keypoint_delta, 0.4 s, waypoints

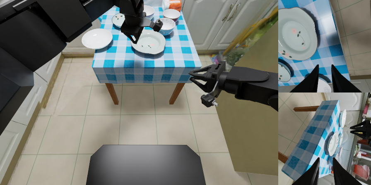R 190 360 269, -67 49 56, -37 -87 31, 24. L -18 348 456, 6 98 17, -34 18 -93, 23. Base. Camera 489, -1 87 49, 100 1 0

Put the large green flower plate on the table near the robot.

R499500499503505499501497503 L499501499500501497503499505 B521498500
